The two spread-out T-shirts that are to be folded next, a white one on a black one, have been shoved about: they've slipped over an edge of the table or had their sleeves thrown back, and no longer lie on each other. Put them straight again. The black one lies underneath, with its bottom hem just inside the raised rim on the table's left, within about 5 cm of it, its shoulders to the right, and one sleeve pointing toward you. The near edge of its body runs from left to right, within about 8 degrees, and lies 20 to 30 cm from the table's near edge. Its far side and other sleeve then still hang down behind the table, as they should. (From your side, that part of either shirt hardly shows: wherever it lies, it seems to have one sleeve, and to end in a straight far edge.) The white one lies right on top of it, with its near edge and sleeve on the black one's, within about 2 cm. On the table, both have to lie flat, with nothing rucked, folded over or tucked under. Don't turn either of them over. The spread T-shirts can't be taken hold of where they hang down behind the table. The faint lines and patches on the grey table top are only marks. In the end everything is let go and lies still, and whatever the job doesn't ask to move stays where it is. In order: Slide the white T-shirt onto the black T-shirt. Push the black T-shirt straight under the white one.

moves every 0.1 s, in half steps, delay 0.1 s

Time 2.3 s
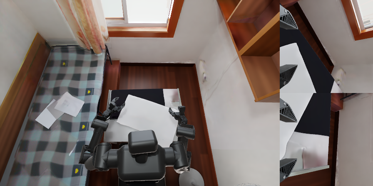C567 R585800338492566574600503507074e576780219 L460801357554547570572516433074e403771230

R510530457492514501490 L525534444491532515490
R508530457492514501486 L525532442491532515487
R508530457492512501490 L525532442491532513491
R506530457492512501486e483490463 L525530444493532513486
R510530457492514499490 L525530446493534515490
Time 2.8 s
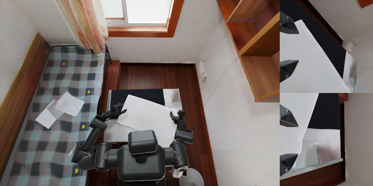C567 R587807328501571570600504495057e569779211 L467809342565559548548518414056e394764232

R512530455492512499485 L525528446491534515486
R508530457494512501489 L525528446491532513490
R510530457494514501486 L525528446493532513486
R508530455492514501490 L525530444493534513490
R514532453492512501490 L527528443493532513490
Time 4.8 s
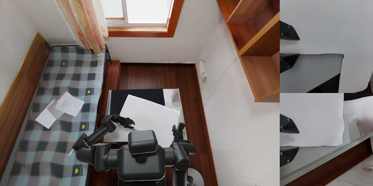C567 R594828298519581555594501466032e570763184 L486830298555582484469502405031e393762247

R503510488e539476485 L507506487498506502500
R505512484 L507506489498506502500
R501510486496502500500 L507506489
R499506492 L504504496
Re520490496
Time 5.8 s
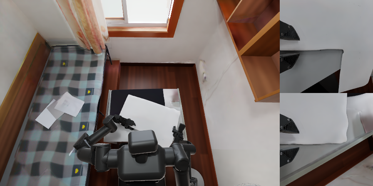C567 R595830296520582553593500464032e576760183 L487831296554582481466500406031e394763248

hold
hold
hold
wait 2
R500506500 L500506500
R500512500 L500512498500502500500
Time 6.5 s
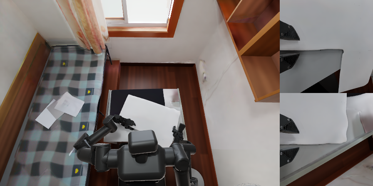C567 R595831296520582553593500464032e578759183 L487832296554582481466501406031e394763248

R500514498e534482495 L500512496
R498514498502500502500e542478496 L500512498
R500518496 L500514498
R496518496 L498514498
R498514500e526490504 L498514498
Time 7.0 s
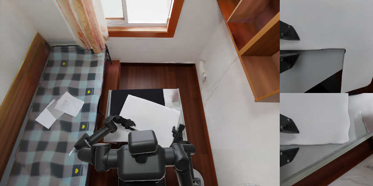C567 R595834295520582553593501464032e582757182 L487835295554582481465501406031e395763247

R498514502e533488505 L500514500
R500516496 L500514498
R498516498 L500514498
R500514500 L500514500
R500512502e521494506 L500514500
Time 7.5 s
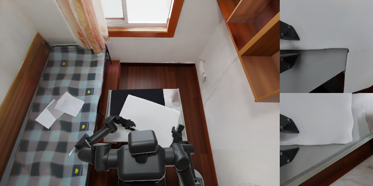C567 R595838295520582553593501464032e586756183 L487839295554582481466500406031e395764247

R500512502e525492508 L500514500
R500516498 L500514500
R500500500 L500500500
R500500500 L500500500
L498500500
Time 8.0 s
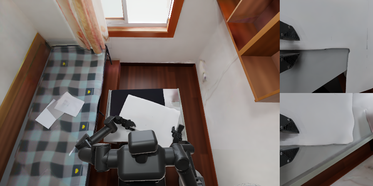C567 R595839296520582554593501464032e588755184 L487840295554582481465501406030e396765247

L498498498
L496496498
L496498498
R500500500502500500469 L496498498500500500469
R500500500502500500469 L496498498500500500469
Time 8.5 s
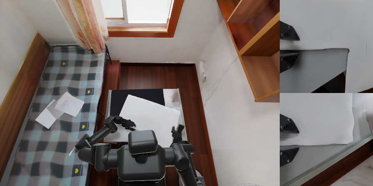C567 R594838296519581555593502464017e588755184 L487839295554582481465501406015e396764247

R506500497500500498477 L496500496498500500479
R506504496498500498492 L498500500500500500492
R506504496498500498492 L496500500500500500492
R506502496498502498492 L496500500500500500492
R506502496
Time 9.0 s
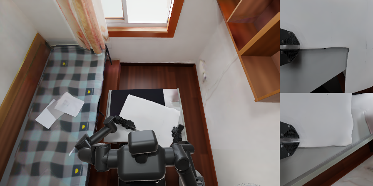C567 R594838297519582555593502464010e589755184 L487839295554582481465501406009e395764247

R504502498e508496499
R504502498e508494499
R504502498
R504502498
R504502498
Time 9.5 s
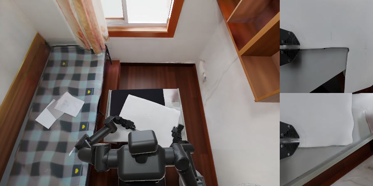C567 R594838296520582554593502464010e590755185 L487839295554582481465501406009e395764247

R504492498 L498494500
R504484498 L498484500
R498482522502496500492 L491484513500496502492
R492484551502492498492 L486488525500492500492
R486488573502490498492 L481494536502490500492
R481490582504488500492 L477498538502488502492
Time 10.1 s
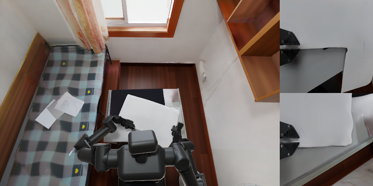C567 R592837303517583553595501468010e592758190 L485836298555582482469500405009e394763247

R487492563504492500492 L482500530502490502492
R487492561504492500492 L484500529502490500492
R484494568502492500492 L481500532500490500492
R480492574504490500492 L479500534500490502492
R480490576504490500492 L481500536502490502492
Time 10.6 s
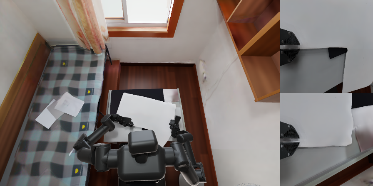C567 R587837318512582555597502476010e595767205 L481836304556582487477500403009e394763247

R481492578504490498492 L483498538502488500492
R479490582504490498492 L481498538502488500492
R488490553504494500492 L488498525502492500492
R488490553504494500492e492518545 L488498527500492500492
R483496564502492500492e489520561 L487500531500490500492
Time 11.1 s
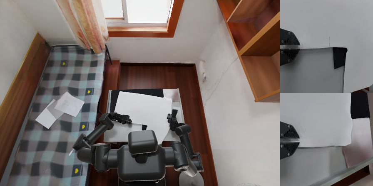C567 R582837332508582556599501484010e596772220 L478836310557582491484500401009e394762248

R477490580504492500492 L481500540502488502492
R488490553504494500492 L490498527502492502492
R486490553504494500492 L490496527502492500492
R484494566502492498492 L489496533500490500492
R478490576502490498492 L485498537502490500492
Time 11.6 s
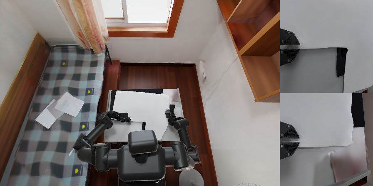C567 R576837348503583556600502492010e594775235 L474837317557582496493500400009e394763249

R480488572504492498492 L487498535502490500492
R481490564504494500492 L489498531502490500492
R485490556504494500492 L490498527500492500492
R484486548504494502492 L488500523500494502492
R477484542504494504492 L484502521500494504492
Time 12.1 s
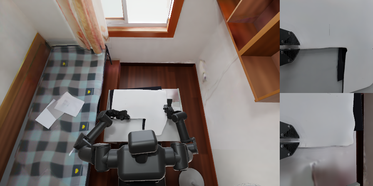C567 R572836360500582557600501498010e593774247 L472836323557582500499500400009e395763250

R489492531 L491498517
R494494527 L495498514502496500492
R496492524504498500492 L497498514
R498492522 L499500510
R498494520 L499498510500496500492
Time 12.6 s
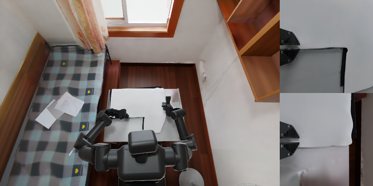C567 R570836364498582557600502500010e592774252 L470837325557582501501501400009e395763250

R498492522502498498492 L499496512
R500492520 L499498512
R501492514 L501498510
R505494508 L501498506
R505494508 L501496506
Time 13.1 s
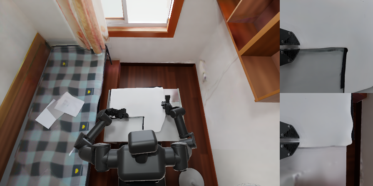C567 R569836366498582557600501502010e592773254 L470837326557582502502500400009e395763251

R505494508 L501496506
R504494506 L502498504
R502496504
R502498504
R502498504
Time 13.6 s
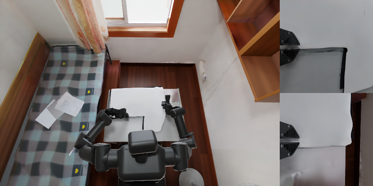C567 R569836367498582557600501501010e592773255 L470836326557582502502501400009e396763251

hold
hold
hold
hold
hold
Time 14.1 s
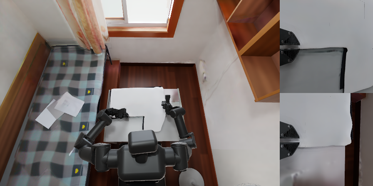C567 R569836367498582557600501501010e591773255 L470836327557582502502501400009e396763251

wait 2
R499500510 L499502506500498500492
R498502518502498500492 L499502510
R498502520 L499504510
R499502512 L499502506500498500492
R501500510500498500492 L500500504
R499498514 L501500506
